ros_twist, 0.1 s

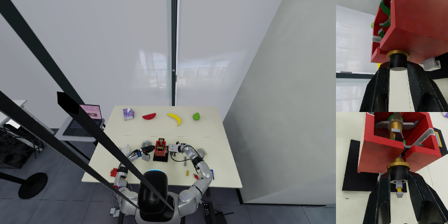R 356 -42 113, 30 78 -54, 92 -8 38, 19. L 363 75 115, 52 -81 -26, -38 5 -92, 19. Camera -76 -66 1005, 67 3 -74, 1 -100 -3

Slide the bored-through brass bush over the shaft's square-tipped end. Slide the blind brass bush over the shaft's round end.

right_twist: {linear: {x: -0.001, y: 0.006, z: 0.000}, angular: {x: 0.00, y: 0.00, z: 0.00}}
right_gripper: {position: 0.017}
left_twist: {linear: {x: 0.000, y: 0.000, z: 0.000}, angular: {x: 0.00, y: 0.00, z: 0.00}}
left_gripper: {position: 0.000}
